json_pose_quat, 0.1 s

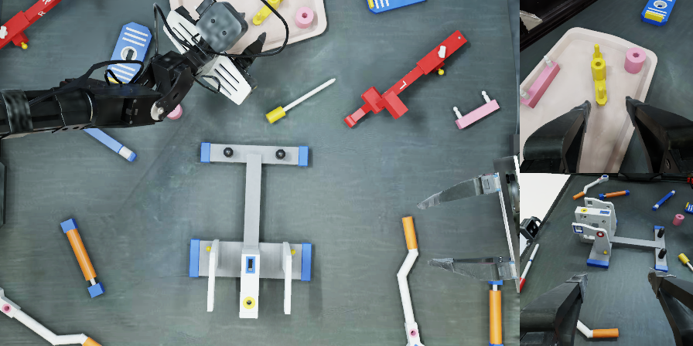R -45 -211 186, -16 91 -38, 99 17 -1, 59. L 244 9 36, 59 -61 -53, -72 -70 0, 35. Camera 3 6 871, 3 -2 -100, 0 -100 2
{"right": {"position": [-0.045, -0.211, 0.186], "rotation": [0.426, -0.537, -0.635, -0.356], "gripper": 0.059}, "left": {"position": [0.244, 0.009, 0.036], "rotation": [0.190, 0.806, -0.339, 0.447], "gripper": 0.035}}

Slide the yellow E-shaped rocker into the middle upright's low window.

{"right": {"rotation": [0.427, -0.537, -0.634, -0.356]}, "left": {"position": [0.254, 0.007, 0.050], "rotation": [0.194, 0.804, -0.327, 0.457], "gripper": 0.034}}
